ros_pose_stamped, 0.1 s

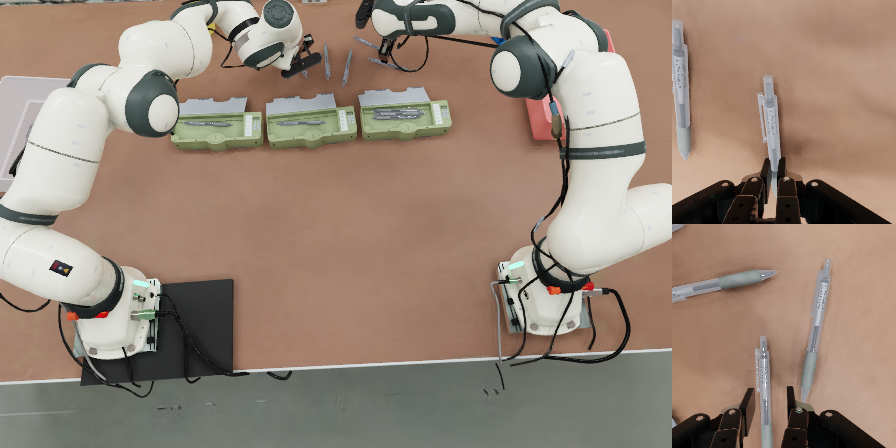R 700 -206 34, 5 2 -100, 91 -42 3, 32. L 733 74 17, 45 -4 -89, -32 92 -20, 10. Camera -247 -3 1105, 35 -2 -94, -5 -100 0
right_pose: {position: {x: 0.7001, y: -0.2058, z: 0.0340}, orientation: {x: 0.841, y: 0.541, z: 0.027, w: 0.003}}
right_gripper: {position: 0.0320}
left_pose: {position: {x: 0.7326, y: 0.0737, z: 0.0165}, orientation: {x: -0.184, y: 0.956, z: -0.064, w: 0.221}}
left_gripper: {position: 0.0100}

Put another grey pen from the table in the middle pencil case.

right_pose: {position: {x: 0.6998, y: -0.2058, z: 0.0338}, orientation: {x: 0.841, y: 0.540, z: 0.027, w: 0.003}}
right_gripper: {position: 0.0318}
left_pose: {position: {x: 0.7078, y: 0.0723, z: 0.0468}, orientation: {x: -0.251, y: 0.941, z: -0.060, w: 0.218}}
left_gripper: {position: 0.0000}
